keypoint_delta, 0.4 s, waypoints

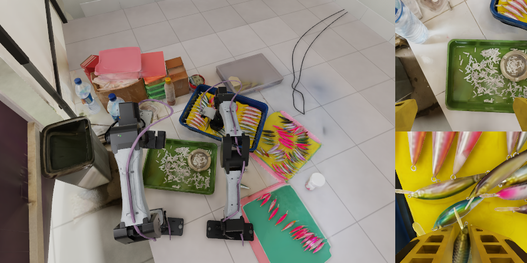R 106 914 559, -11 99 8, 48 -2 88, 16. L -182 686 364, 1 89 45, 100 1 -5, 94. Camera 994, 1 87 50, 100 -1 0

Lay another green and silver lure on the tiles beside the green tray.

R500496500501501505496501496 L500500500505500500496500500
